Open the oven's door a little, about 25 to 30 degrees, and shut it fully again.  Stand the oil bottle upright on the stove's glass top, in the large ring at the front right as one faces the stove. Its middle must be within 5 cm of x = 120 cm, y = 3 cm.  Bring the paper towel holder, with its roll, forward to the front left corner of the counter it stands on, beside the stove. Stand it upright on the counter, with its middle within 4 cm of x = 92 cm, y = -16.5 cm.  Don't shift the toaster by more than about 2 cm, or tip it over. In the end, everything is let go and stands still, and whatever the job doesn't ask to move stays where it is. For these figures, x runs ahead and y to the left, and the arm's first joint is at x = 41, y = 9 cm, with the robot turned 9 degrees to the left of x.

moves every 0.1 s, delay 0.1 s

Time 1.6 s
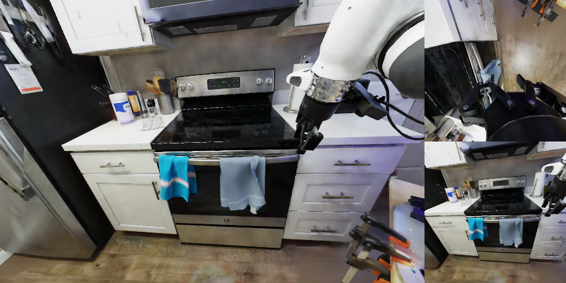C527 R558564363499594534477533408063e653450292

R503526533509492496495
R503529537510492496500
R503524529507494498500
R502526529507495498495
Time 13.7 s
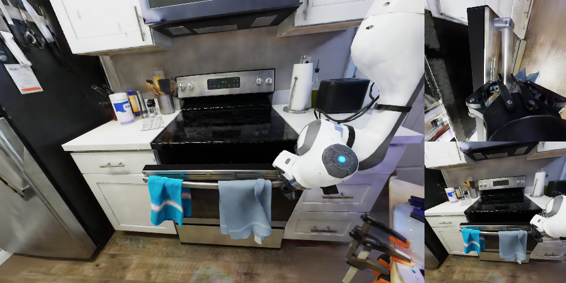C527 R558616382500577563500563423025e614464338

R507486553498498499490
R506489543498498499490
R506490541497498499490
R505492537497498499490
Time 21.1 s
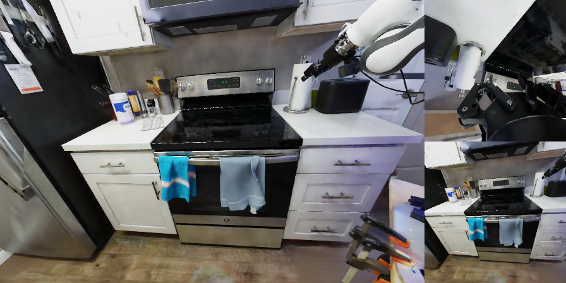C527 R610521455483560578405512470074e651449306

R543467580513511512500
R542468583514511510500
R541469585514511508500
R540470587515510505500
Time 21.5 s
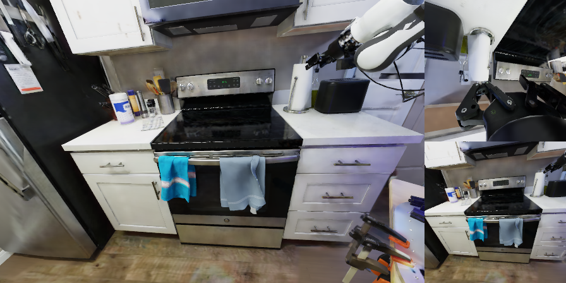C527 R622511472485549586402501482074e648450317

R539471588516510502500
R539472586516509500500
R538474583515509499500
R531478571513507497500
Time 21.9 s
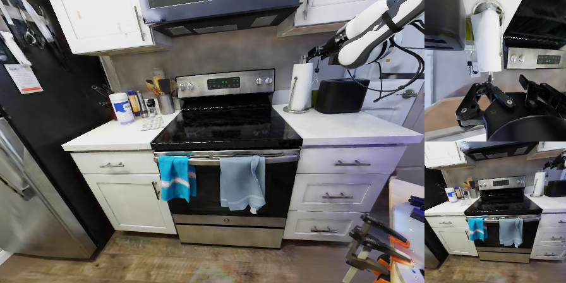C527 R632503491492538592400496492074e645453330

R527482561511506497500
R518488544509503496500
R512493532507502496500
R509496523505501496500
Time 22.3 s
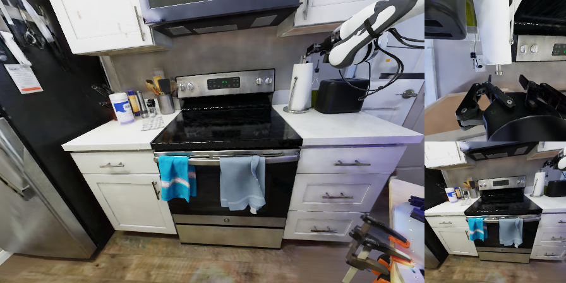C527 R636499502495532594400496496074e643456339

R509498518504501496500
R509498515504501496500
R510499514504501496500
R508501513503500496500
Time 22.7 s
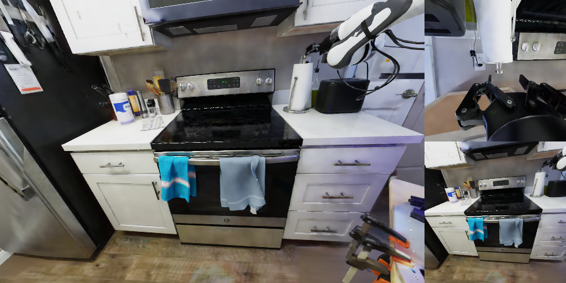C527 R637498504496531595400497497074e643457341

R504502510502500497500
R502501506
R501499502
R501498499
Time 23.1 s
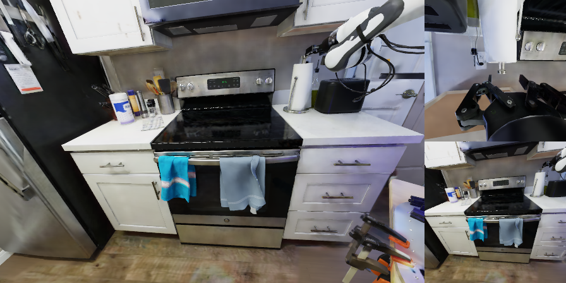C527 R638499507497529596400500497074e642459344

R501498497
R501499497
R501500497
R500500497
R500500497
R500500497
R500500497
R499500497
R499500497
R499501497
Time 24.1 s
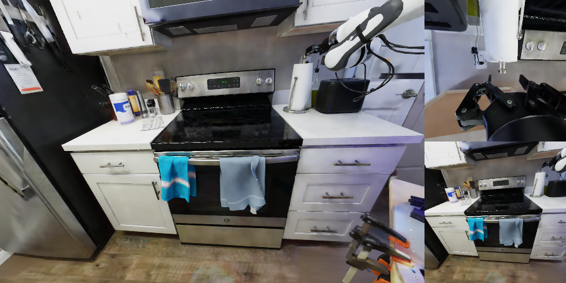C527 R639498507497528596400500497074e642459345

R499501497
R499502497
R499503497
R499502498
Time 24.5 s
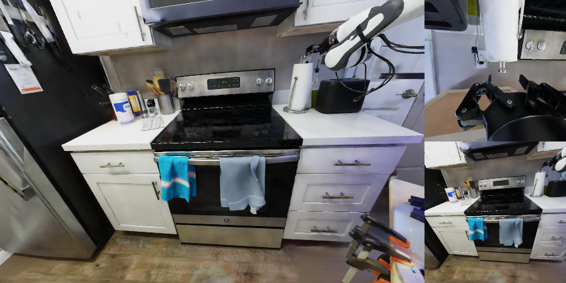C527 R639498507497528596400500497074e642459344

R499502498
hold
hold
hold
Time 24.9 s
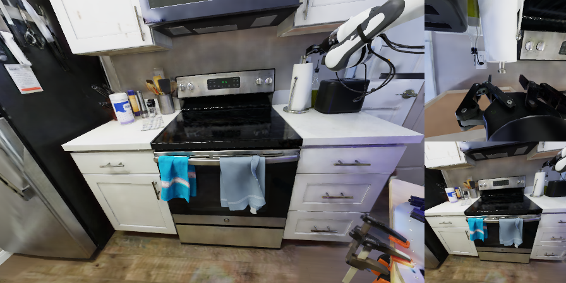C527 R638498506497529596400500497074e642459344

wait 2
R500502510
R499505520
R499507533
R499508543
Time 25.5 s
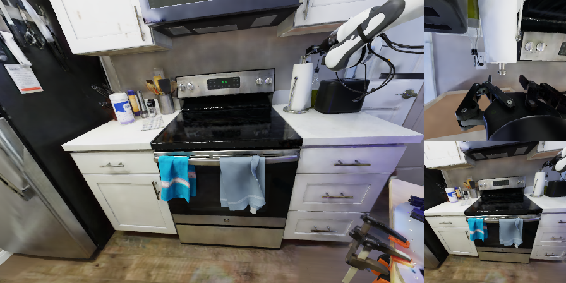C527 R638499507497530595400500497074e643460345

R499508544
R499509544502500501495
R498508541502500501495
R498507538502500501495
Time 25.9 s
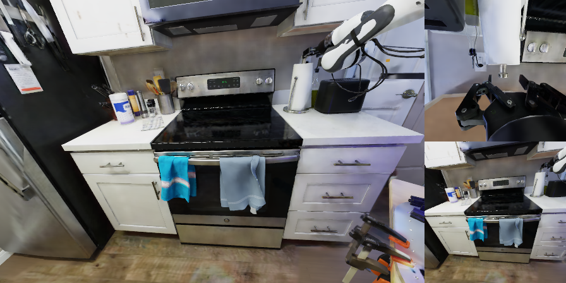C527 R638502514497531595400501497072e643463351

R498505532
R498504529502500501495
R498504526502500501495
R498504525502500501495
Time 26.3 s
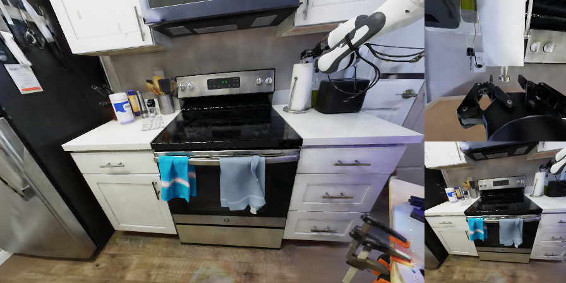C527 R638503520497530595400501497064e643466356

R498505524
R498505523
R498506523
R498505520
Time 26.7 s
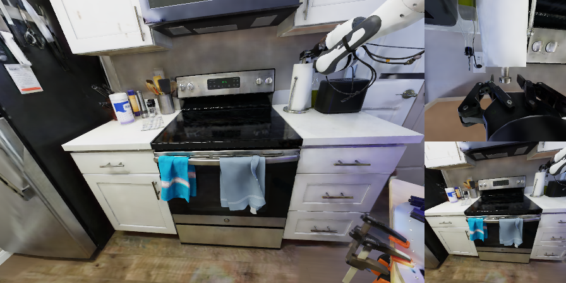C527 R638503523497530595400501497064e643468358

R498504518
R498504515
R498503513
R498503512
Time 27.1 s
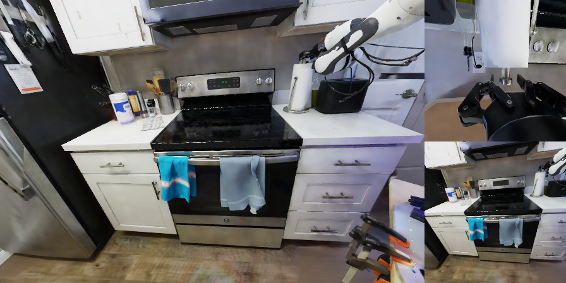C527 R638504525497530595400501497064e643470360

R498503512
R499503511
R499502508
R499500505
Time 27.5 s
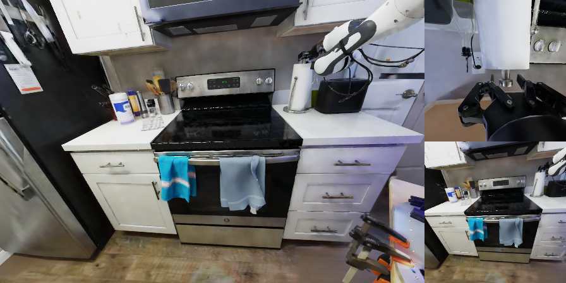C527 R638505527497529596400500497064e643471361

R499499502
R500498500
R500498498
R500499497
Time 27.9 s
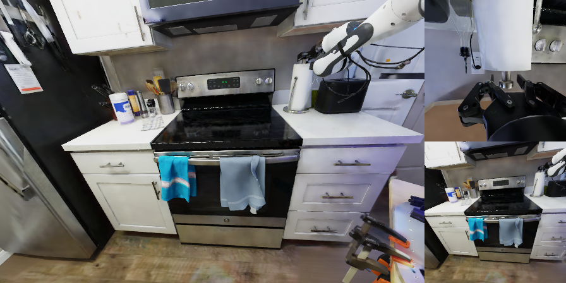C527 R638505528497529596400500497064e643473363

R500500497
R500500497
R500500497
R500500497
R500500497
R500500497
R500500497499500500460
R500500497499500500460
R500500497499500500460
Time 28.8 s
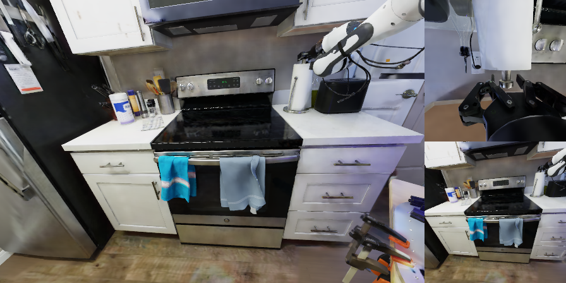C527 R638504528497529596400500497056e643473363

R500500497499500500460
R500500497499501500460
R500501498499501500464
R500501498499501500464
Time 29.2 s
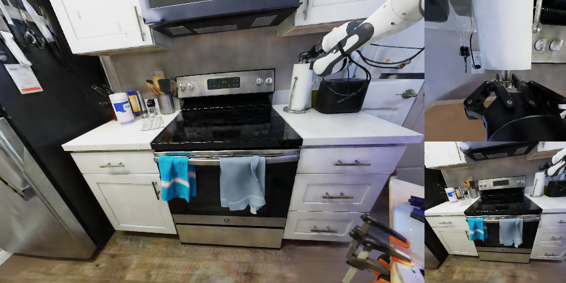C527 R638504528497529596400500497037e643472363

R500500498500500500464
R501500499
R501500499
R500500500
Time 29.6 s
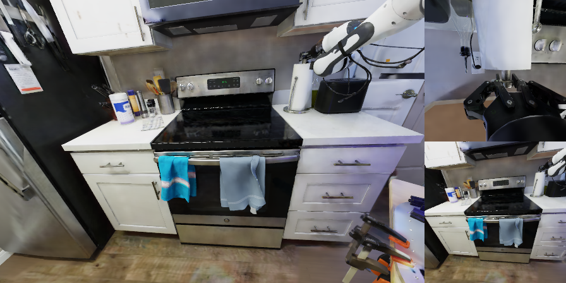C527 R638504528497529596400500497037e643472362

hold
R500497500
R500494500
R500491501
R500488501
R500488501
R500488501
R500488501
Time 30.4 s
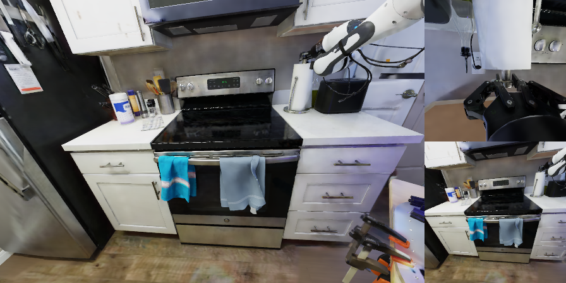C527 R638504527497530595400500497037e643472362

R500488501
R500488501
R500488501
R500488502
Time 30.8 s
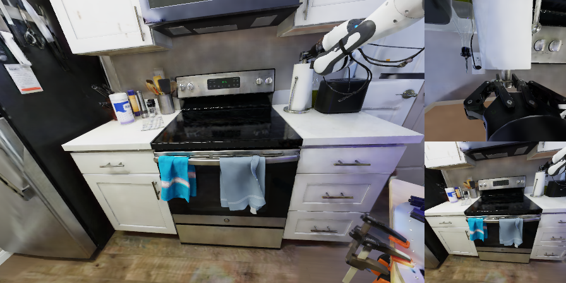C527 R638504527497530595400499497037e643471362

R500490502
R500492502
R500495503
R500497503
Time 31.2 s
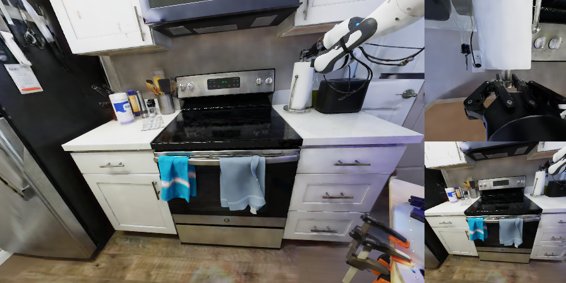C527 R638502527497529596400499497037e644471361

R500499503
R500499503
R499500503
R499500503
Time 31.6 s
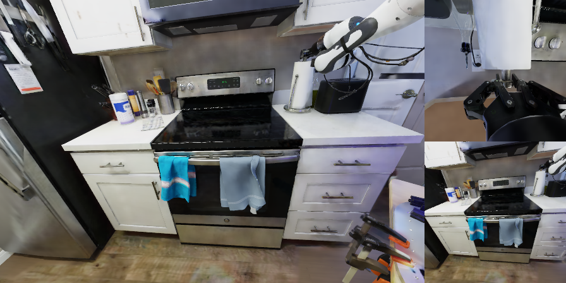C527 R638501527497529596400500497037e644471361

R499501503
R499501503
R499502503
R499502502
R500501502
hold
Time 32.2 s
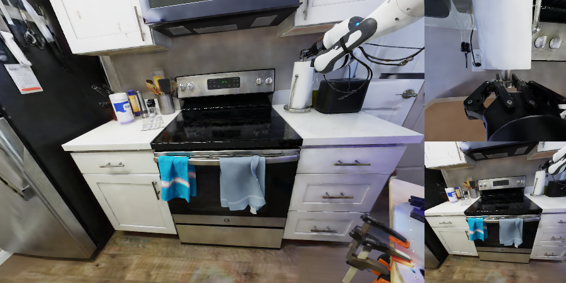C527 R638501528497529596400500497037e644471361

hold
hold
hold
hold
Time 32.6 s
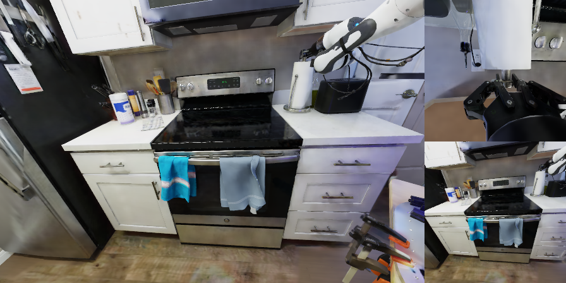C527 R637501528497529596400500497037e644471361

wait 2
R495500487
R490499475500498500490
R485499461500497501490
R483499449499496501490
R487499450497497500490
R490499443497498500490
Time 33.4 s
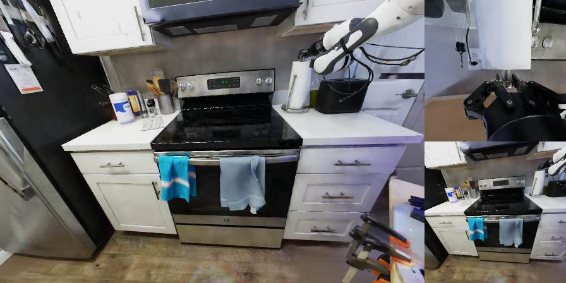C527 R632500522493526596400499493037e643468357

R492499439497498499490
R493500437497498500490
R494501434497498500490
R496501432497499501490
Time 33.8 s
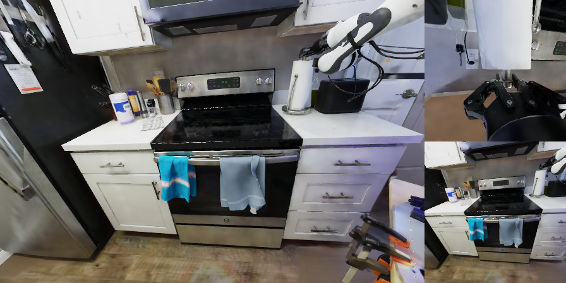C527 R628499510490527596401500490037e642461348

R496500431498499501490
R496500430
R496500429498499501490
R496501430498498501490
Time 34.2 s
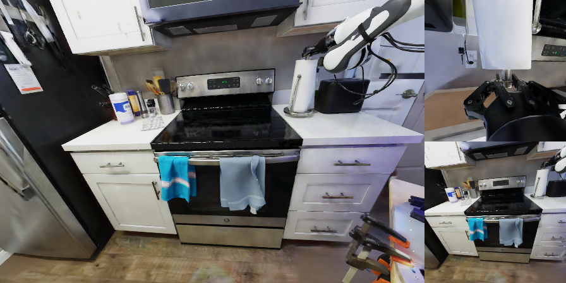C527 R625499496488527596401501488037e643456337

R497501429498498501490
R498500429
R498500432498499500490
R495500431498498500490
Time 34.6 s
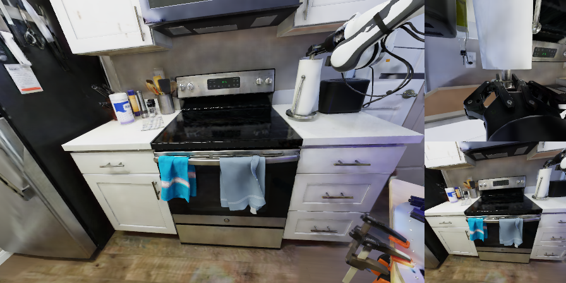C527 R624498482487528595401501486037e645451325

R493501431498497501490
R495501438
R496502437499498501490
R497503440
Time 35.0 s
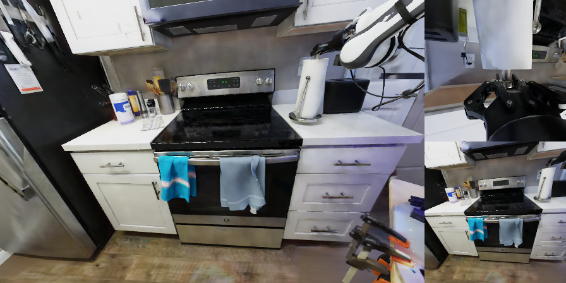C527 R621498470484529594401501483037e648449314

R498503447500498501490
R500505451
R502505457
R501505461
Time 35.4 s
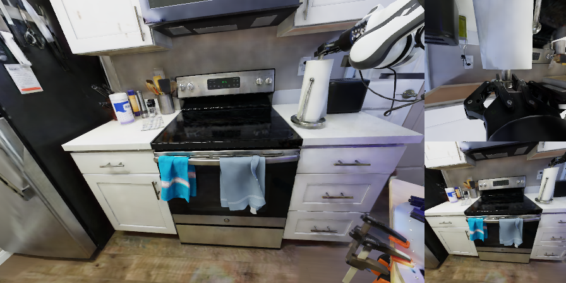C527 R619500458482529594402500481037e650449305

R501505465500499501490
R502503471
R504504477
R504505482
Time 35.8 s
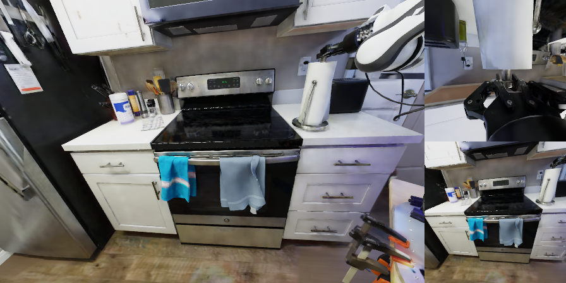C527 R619502452481530594402500480037e651449300

R503506485
R503507487
R502508488
R502507489
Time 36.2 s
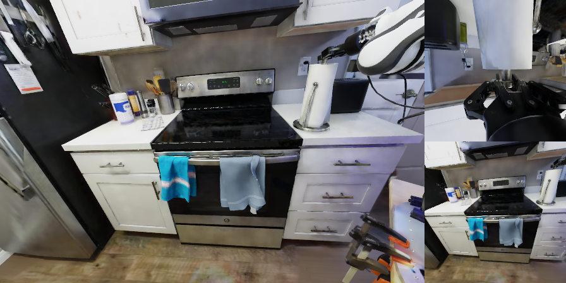C527 R619504451481530594402500480037e651449300

R502505491
R501503492
R501503492
R501503492
